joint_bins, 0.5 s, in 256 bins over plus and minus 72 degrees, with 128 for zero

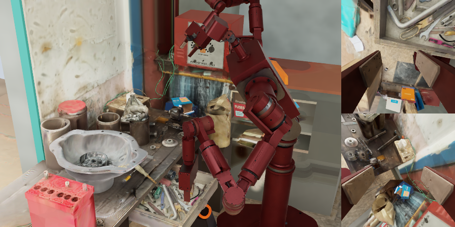R joints 123 43 -48 -120 120 65 13, 306 -391 362, 61 10 -79, 55 -76 33, 71. L joints 11 49 -52 -122 -70 122 -47, 282 452 69, -3 2 -100, -22 -98 -1, 51. Camera 295 1782 1090, 4 -89 -45, -100 -4 0

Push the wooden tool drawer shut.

117 137 128 129 128 120 127 217 137 125 129 126 134 122 137 145
